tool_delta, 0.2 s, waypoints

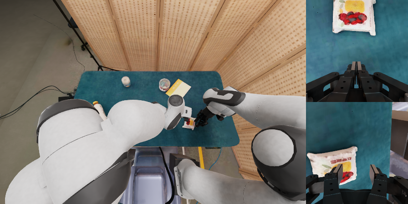R 333 767 136, -39 81 -42, -20 -53 -83, 45. L 185 762 173, 23 97 -4, -25 2 -97, 1. Camera 846, 0 93 37, 100 0 0

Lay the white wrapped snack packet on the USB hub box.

R519497502495501505501 L507500516498497501499
